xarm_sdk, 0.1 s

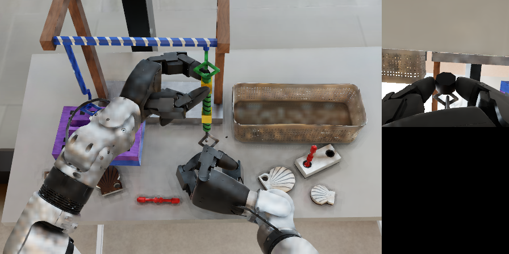R 375 4 44, 97 7 -24, -9 99 -6, 24, tips -20 84 123, -18 116 116, -53 60 56. L 392 14 216, 3 -100 -2, 100 3 3, 16, tips 1 71 126, 1 94 129, 42 40 58. Camera -3 -1 702, 55 5 -83, 6 -100 -2
right.set_servo_cartesian([375.0, 4.1, 43.8, -165.2, 75.4, -160.6])
right.set_gripper_position(215)
right.move_thumb(-19.7, 83.8, 123.0)
right.move_index(-18.4, 115.5, 115.5)
right.move_middle(-53.3, 59.9, 56.4)
left.set_servo_cartesian([391.7, 13.5, 216.2, 120.0, 88.0, 32.0])
left.set_gripper_position(141)
left.move_thumb(1.3, 71.3, 125.8)
left.move_index(0.7, 94.0, 129.3)
left.move_middle(42.3, 40.4, 58.4)

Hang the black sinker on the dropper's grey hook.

right.set_servo_cartesian([375.0, 5.0, 42.0, -164.8, 75.6, -159.9])
right.set_gripper_position(0)
left.set_servo_cartesian([391.7, 13.6, 216.2, 119.6, 88.1, 31.6])
left.set_gripper_position(0)
left.move_thumb(1.3, 71.4, 125.7)
left.move_index(0.7, 94.2, 129.4)
